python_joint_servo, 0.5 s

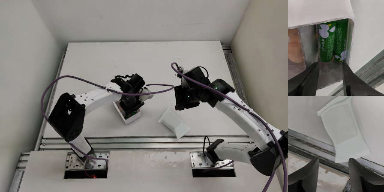R joints 33 68 67 -60 -2 20, 197 -142 203, 38 32 -87, 32 -93 -20, 38. L joints -42 95 67 -52 2 13, 223 103 86, 10 -15 -98, -83 -56 1, 27. Camera -175 21 939, 50 0 -86, -1 -100 -1
right.servo_j([0.583, 1.181, 1.162, -1.042, -0.044, 0.343])
right.gripper.move(0.038)
left.servo_j([-0.737, 1.664, 1.176, -0.902, 0.042, 0.228])
left.gripper.move(0.027)

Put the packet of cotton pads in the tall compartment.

right.servo_j([0.422, 1.175, 1.188, -1.088, -0.030, 0.220])
left.servo_j([-0.722, 1.620, 1.293, -1.037, 0.095, 0.299])
